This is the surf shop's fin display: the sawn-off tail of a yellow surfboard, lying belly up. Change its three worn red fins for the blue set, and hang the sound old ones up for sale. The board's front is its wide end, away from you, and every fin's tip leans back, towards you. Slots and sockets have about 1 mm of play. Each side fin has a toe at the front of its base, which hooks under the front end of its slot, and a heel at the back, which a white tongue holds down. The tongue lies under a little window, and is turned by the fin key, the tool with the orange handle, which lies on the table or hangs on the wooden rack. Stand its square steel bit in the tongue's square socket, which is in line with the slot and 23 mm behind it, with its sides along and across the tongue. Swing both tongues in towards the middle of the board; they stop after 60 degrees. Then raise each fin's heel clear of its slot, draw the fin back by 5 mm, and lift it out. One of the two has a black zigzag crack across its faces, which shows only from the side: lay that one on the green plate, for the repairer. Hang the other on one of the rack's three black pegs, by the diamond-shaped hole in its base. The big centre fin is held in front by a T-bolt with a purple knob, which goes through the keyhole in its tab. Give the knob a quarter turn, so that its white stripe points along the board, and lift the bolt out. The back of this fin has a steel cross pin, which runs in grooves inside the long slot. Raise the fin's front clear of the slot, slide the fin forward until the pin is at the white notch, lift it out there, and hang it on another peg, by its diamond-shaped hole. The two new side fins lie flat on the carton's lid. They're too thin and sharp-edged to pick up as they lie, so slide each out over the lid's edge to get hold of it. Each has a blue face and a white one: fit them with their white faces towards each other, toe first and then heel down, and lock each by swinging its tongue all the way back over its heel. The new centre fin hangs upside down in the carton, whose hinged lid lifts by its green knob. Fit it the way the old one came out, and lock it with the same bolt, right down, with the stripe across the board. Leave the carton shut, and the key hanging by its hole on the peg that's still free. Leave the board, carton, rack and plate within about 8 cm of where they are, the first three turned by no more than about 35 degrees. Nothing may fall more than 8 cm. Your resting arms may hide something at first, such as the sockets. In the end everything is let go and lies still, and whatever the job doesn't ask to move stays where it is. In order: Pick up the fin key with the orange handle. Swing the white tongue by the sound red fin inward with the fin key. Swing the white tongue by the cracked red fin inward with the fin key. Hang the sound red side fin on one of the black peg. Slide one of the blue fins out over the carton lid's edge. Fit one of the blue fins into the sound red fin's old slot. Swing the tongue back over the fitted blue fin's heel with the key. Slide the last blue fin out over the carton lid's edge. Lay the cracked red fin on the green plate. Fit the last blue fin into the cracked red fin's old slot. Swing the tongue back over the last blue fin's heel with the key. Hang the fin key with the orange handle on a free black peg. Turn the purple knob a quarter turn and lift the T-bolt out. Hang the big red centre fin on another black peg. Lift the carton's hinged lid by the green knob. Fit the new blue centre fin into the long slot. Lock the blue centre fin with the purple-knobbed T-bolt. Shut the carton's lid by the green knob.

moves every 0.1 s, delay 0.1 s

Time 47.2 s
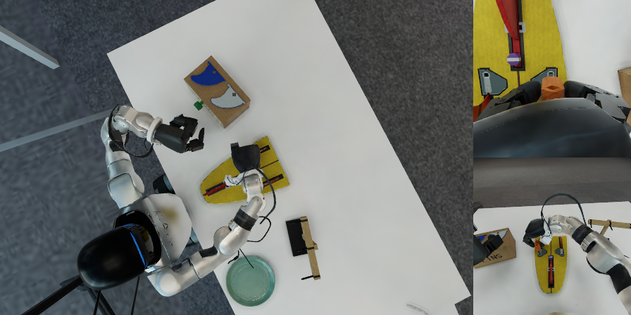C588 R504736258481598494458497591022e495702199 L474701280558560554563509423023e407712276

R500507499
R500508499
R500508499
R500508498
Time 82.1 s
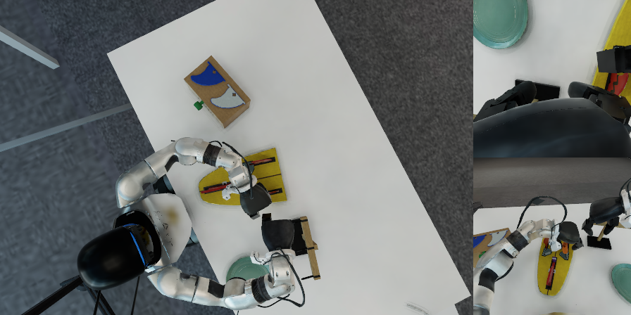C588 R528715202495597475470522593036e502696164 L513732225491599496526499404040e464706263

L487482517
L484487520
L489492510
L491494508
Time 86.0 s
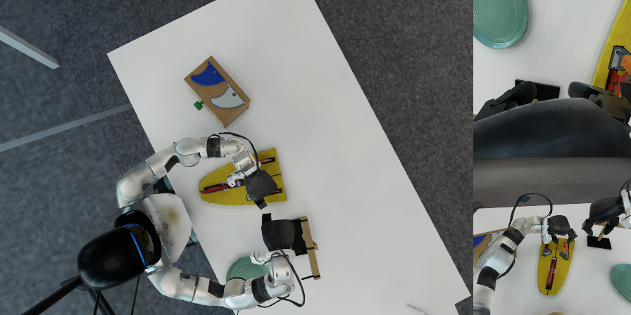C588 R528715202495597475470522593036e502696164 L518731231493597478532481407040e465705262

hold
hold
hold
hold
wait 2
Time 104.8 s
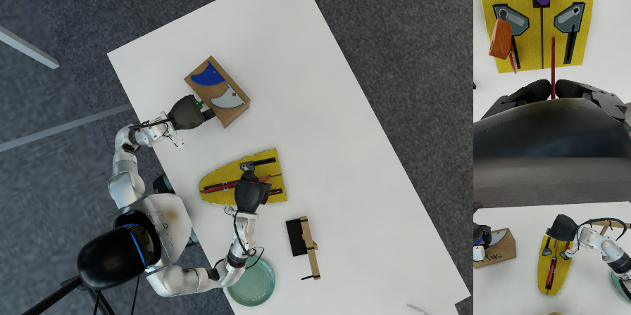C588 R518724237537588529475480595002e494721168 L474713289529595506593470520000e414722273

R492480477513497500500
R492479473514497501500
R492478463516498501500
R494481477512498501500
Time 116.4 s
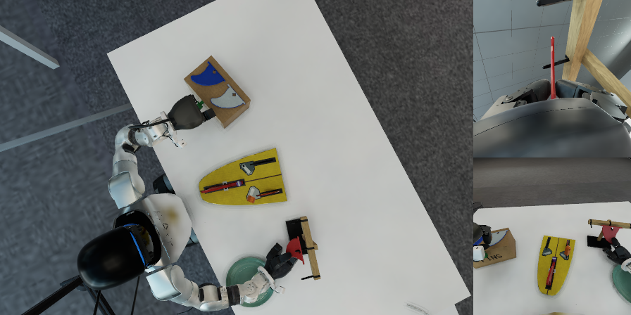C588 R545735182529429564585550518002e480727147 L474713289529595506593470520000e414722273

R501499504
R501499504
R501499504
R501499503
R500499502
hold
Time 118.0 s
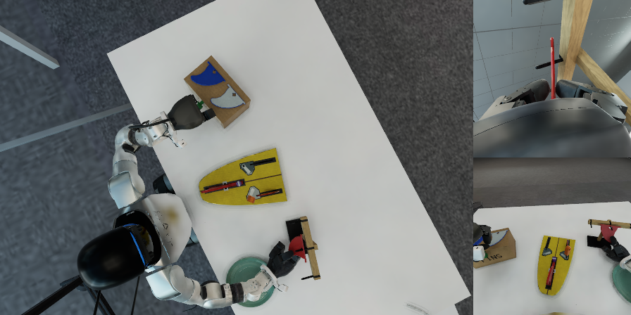C588 R548735183528428564585550519012e483726150 L474713289529595506593470520000e414722273

R501499500500500500527
R501499500500500500518
R500499500500500500512
R500500500500500500509
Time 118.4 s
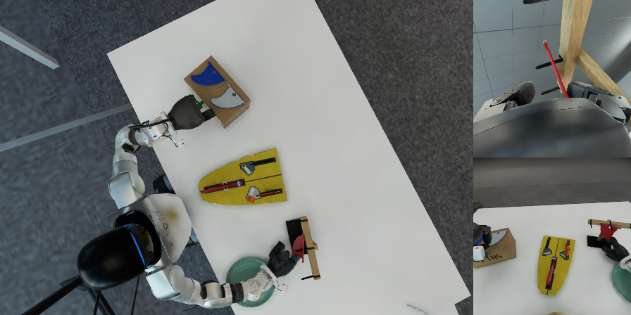C588 R548735183528428564585550519037e483726150 L474713289529595506593470520000e414722273

R500500500500500500507
R500500500500500500506
R500500500500500500505
R500500500500500500505
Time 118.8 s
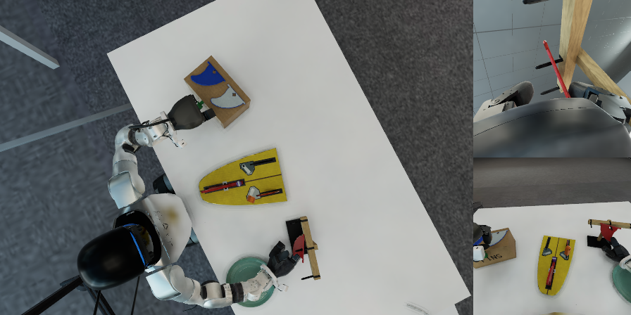C588 R548735183528428564585550519040e483726150 L474713289529595506593470520000e415722273

R500500500500500500505
R500500500500500500505
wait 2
R502500496 L500503509499493501514
R504500492 L501506519498486503506
R506500488 L501508527497480504505
R506501486 L501509529497478505500
R506500484 L500510529497478505505
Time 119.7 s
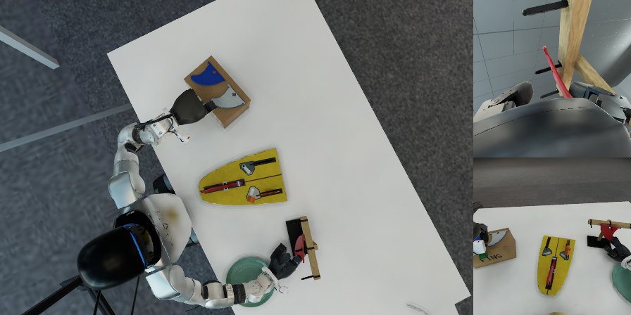C588 R549735181528427563585549519041e484725150 L475715295525596507590474535001e417721274

R506499483 L500510529497478505505
R502498482 L500510529497478505506
R497498482 L501509529497478505506
R486495484 L500510528497478505506
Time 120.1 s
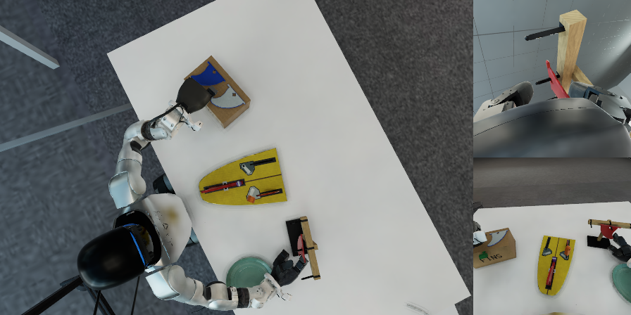C588 R551734176528428563585549519041e486722150 L475718305518598508579481558001e423720276

R478494485 L500510528497479505505
R470486491 L500510528497479505506
R467480497 L501509528497479505506
R470475510502500498500 L500508524497481505505
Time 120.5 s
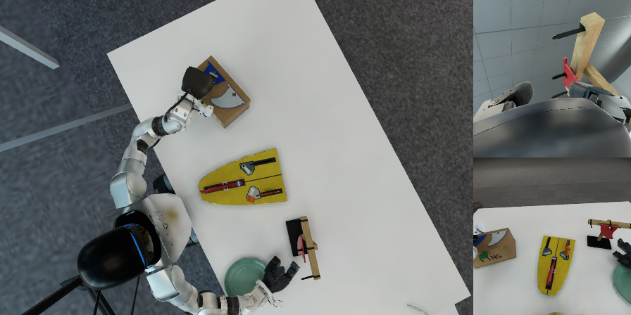C588 R542734171530430565584552518041e478723142 L475721314511599507563487576001e431718277

R477470522502500497500 L500507521498483505505
R481468528502501497500e478512500 L500506519499485505506
R487479518e485513505 L501503512500490503506
R486481517501501499494 L500503512500491503505
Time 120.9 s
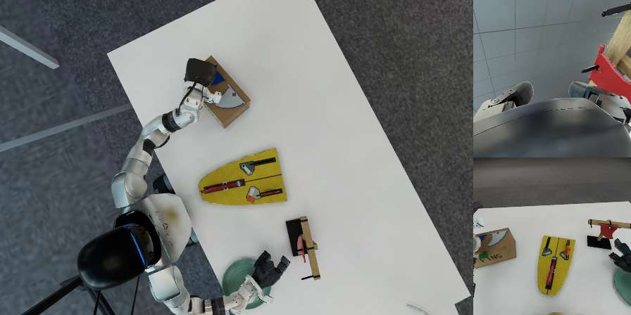C588 R534726179528428563584550520041e468726138 L475724322505600504547494588001e438715277

R484482519498501499494 L502502514500490503505
R479481525 L503502516500488503505
R485484517 L501501512500491503505
R487487514e492511509 L500500507502496502505
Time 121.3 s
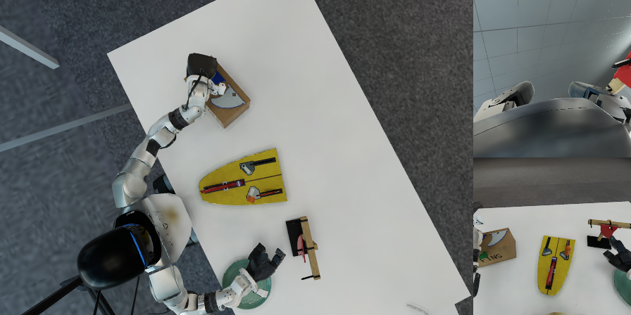C588 R528720187527428564585549519040e464729140 L475726326502600502536498593001e443713276

R489490512e493512511 L502497502503499501505
R488491512 L504495500503501500505
R491491510 L503495500502501501505
R492492509 L503494500502501501505
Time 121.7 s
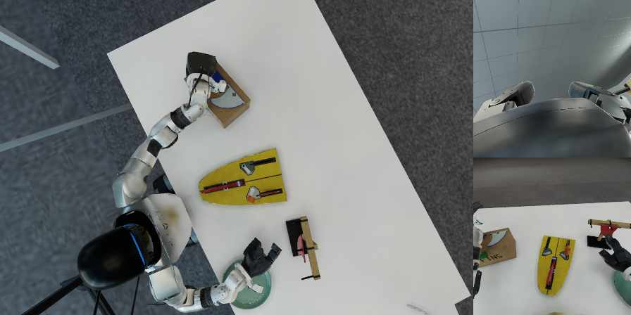C588 R525716191528428564585549518039e462732143 L475727327501600502533498594001e445712276

R494494508 L503494500502501501505
R494495507e498507509 L504494500503501500505
R494496507e498508510 L504493500503501500505
R494496506 L504493500503501500505
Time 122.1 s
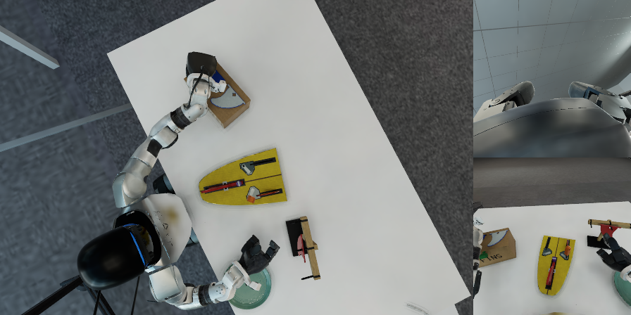C588 R523714194528428563585549518039e462734145 L475727327500600501533499594001e445712276

R495496506 L504494500503501500505
R496497504 L504493500503501500505
R497499503 L504493500503501500505
R498500501 L504493500503501500505
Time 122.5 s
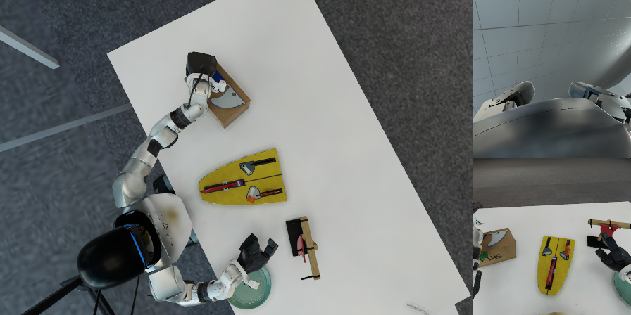C588 R522713195528428564585549518039e461735147 L475727327500600501533499594001e445712276

L504493500503501500505
L504493500503501500505
L503495500502501500505
L502497500501501500505
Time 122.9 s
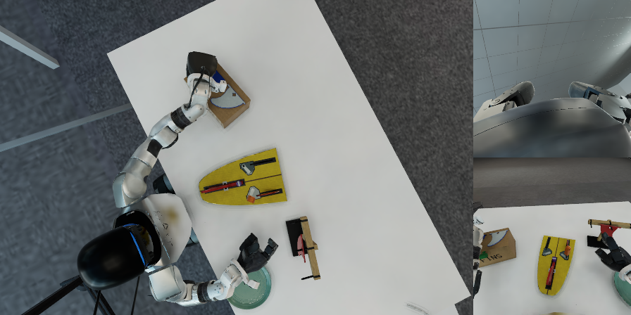C588 R522712195528428564585549518039e461735147 L475726327500600503534497594001e445712276

L501498500501500500505
L501499500501500500505
L501499500501500500505
L501499500500501500505
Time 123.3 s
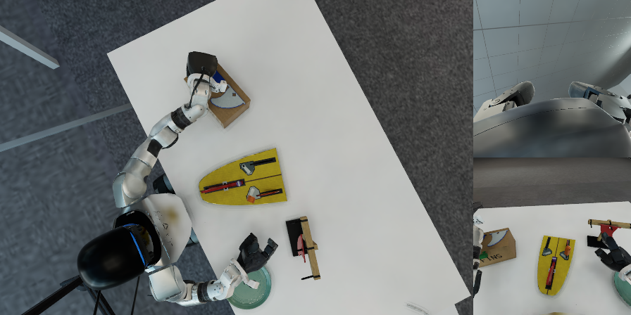C588 R522712195527428564585549518039e461735147 L475726327500600504534497594001e445711276

L501499500500501500505
L501499500500501500505
L501499500500500500505
L501499500500500500505
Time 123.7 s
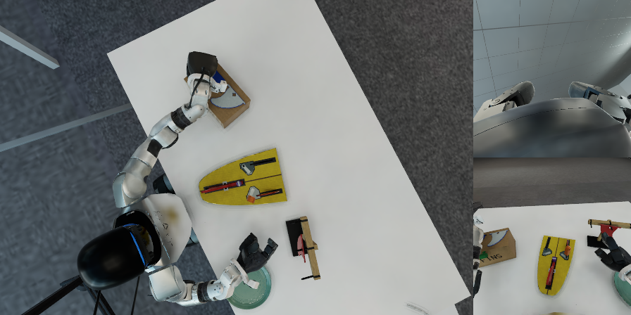C588 R522712195527428564585549518039e461735147 L475726327500600504534497594001e445712276

L501505500500500500505
L501511500500500500505
L500515500500500500505
L499516499499500500505
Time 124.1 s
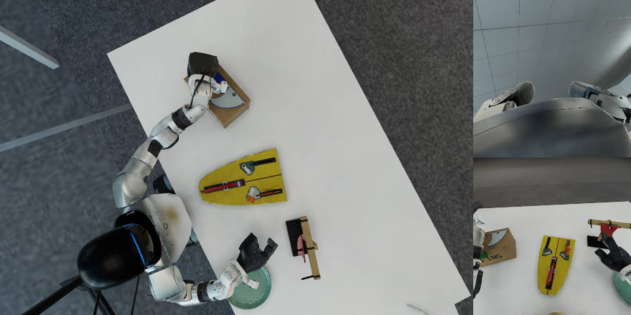C588 R521712195528428564585549518039e461735147 L476727327500600505534496594001e445712276

L500514499499500499505
L500511499499500499505
L500509500499500499505
L499511499498500500505
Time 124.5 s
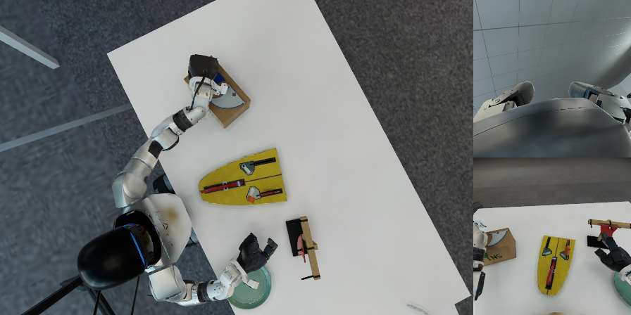C588 R521712195528428564585549518039e461735147 L476730328500600506534494594001e445714275

L496511498498508501505
L493510496497516501505
L491509494496522502505
L491509493495523502505
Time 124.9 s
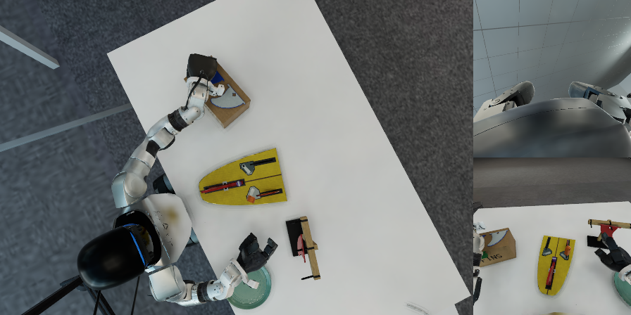C588 R521712195528428564585549518039e461735147 L474730329502600509544491589001e440716276

L492509492495524501505
L492509492495524501505
L492509492494524501505
L492509492494523502505
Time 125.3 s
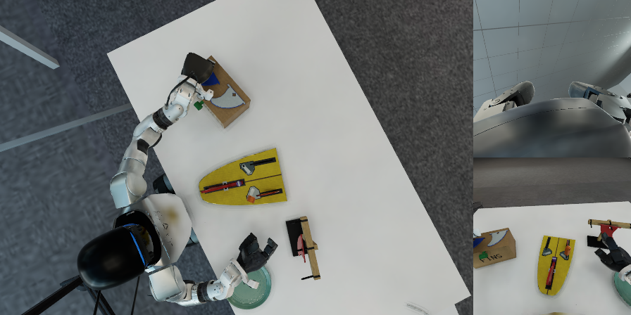C588 R521712195528428564585549518039e461735147 L472730328503600509564491576001e430718277

L491509492494523502505
L491509492495523502505
L490509492495523501505
L490509492495523501505
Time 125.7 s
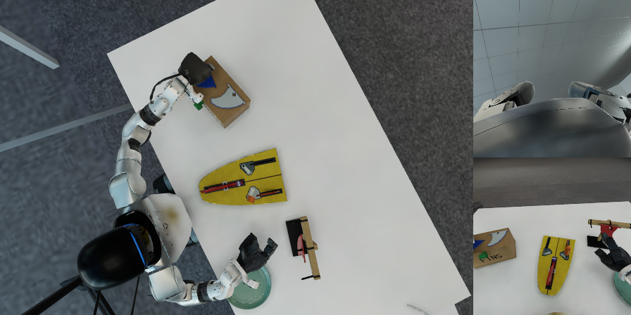C588 R521712195528428564585549518039e461735147 L470730326504600508585493552001e422716278

L489509491495523502505
L489509491495523502505
L489509491495523502505
L489509492494523502505
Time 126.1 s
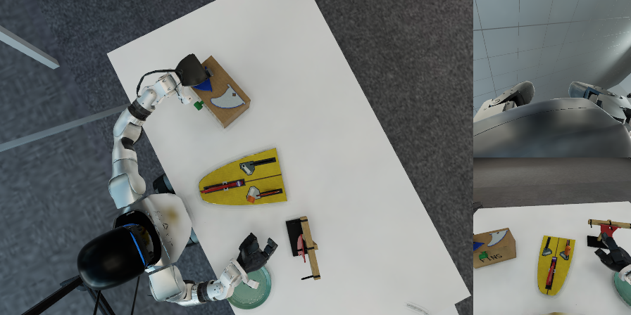C588 R521712195528428564585549518039e461735147 L468730325505600506596493527001e417712279

L488509492495523502505
L488510491495522502505
L487510490495522502505
L487510491496523503505
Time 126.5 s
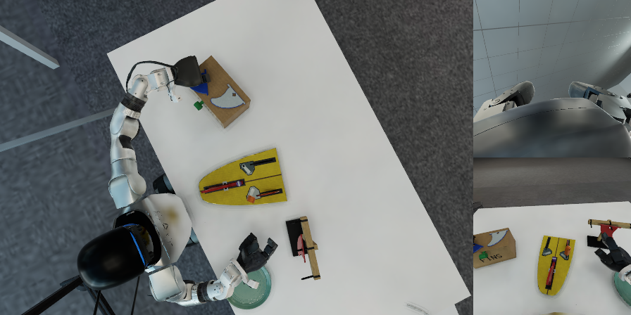C588 R521712195528428564585549518039e461735147 L466730323506600503600494500001e418706281

L488510493496515503505
L488511494496506504505
L490509496497500503505
L493508497497500504505
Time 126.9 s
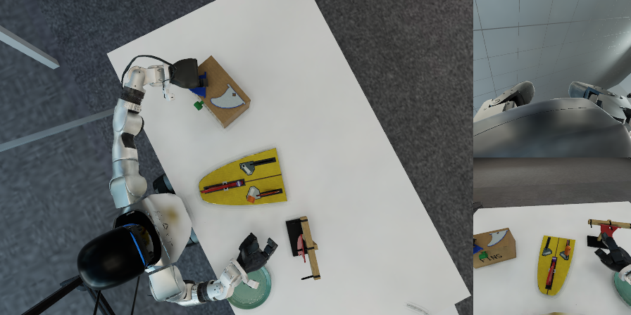C588 R521712195528428564585549518039e461735147 L465731321508600502598493483001e422701282

L493508498497499503505
L493509498497499503505
L494508498497499502505
L493508498497499503505
